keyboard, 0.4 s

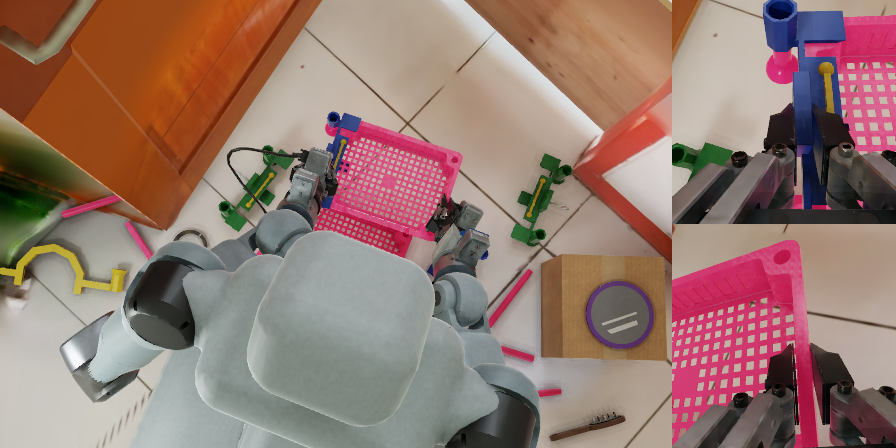R 220 1639 313, 4 68 73, 90 29 -32, 11. L -17 1616 395, 24 71 67, 94 -1 -33, 10. Camera 1792, 0 99 16, 100 0 0

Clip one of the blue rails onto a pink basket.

R> z13 L> d1 x10
